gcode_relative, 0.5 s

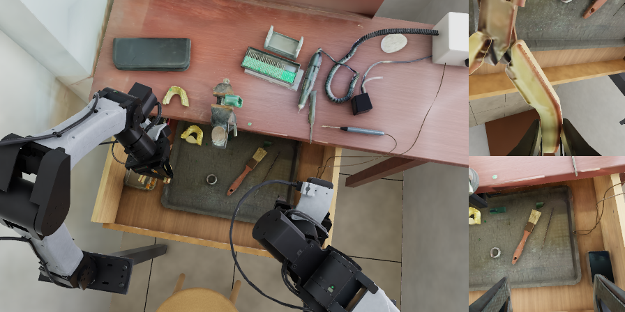R 212 -130 159, 60 6 -80, -8 -99 -14, 56. L 250 166 16, -40 -45 -80, 29 -89 36, 16. Camera 146 -20 871, 20 3 -98, 15 -99 0

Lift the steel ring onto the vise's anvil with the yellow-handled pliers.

T1 G91 G1 X-13.4 Y55.9 Z-38.3 A2.0 B-2.1 C-2.0 S55.8
T2 G91 G1 X2.0 Y-39.3 Z-22.8 A-3.5 B11.7 C15.6 S0.0
